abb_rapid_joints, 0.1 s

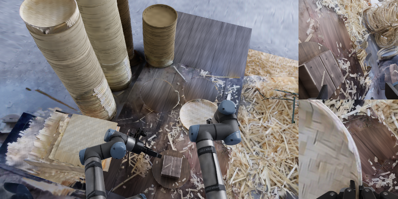R joints -66 -100 -83 -86 90 66, 574 -138 292, 0 0 -100, -68 -74 0, 7. L joints -53 -75 -128 -106 41 71, 378 114 222, 13 -85 -50, -33 -52 79, 88. Camera -38 14 1502, 50 18 -85, 35 -94 0
T_ROB_R: MoveAbsJ [-65.7,-100.4,-82.9,-86.5,90.2,66.4], vmax, fine, tool0;
T_ROB_R: g_MoveTo 7.4;
T_ROB_L: MoveAbsJ [-52.7,-75.3,-128.0,-106.1,40.8,70.9], vmax, fine, tool0;
T_ROB_L: g_MoveTo 87.6;

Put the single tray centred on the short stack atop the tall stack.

T_ROB_R: MoveAbsJ [-58.8,-105.6,-67.4,-96.8,90.2,77.4], vmax, fine, tool0;
T_ROB_R: g_MoveTo 0.0;
